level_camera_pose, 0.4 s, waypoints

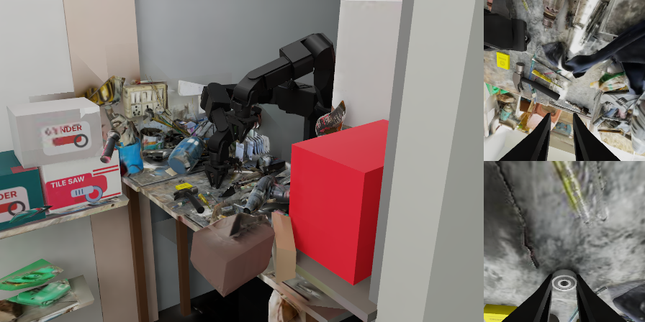R -106 727 1707, -8 99 -10, 75 -1 -66, 25. L -12 485 1557, -14 98 10, 80 17 -58, 23. Camera 740, 0 34 94, 100 0 0
R473682677492599490575499434025 L497621639486598510580517442023

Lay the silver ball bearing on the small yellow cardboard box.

R453675676492599490575499434000 L497621639486598510580517442022
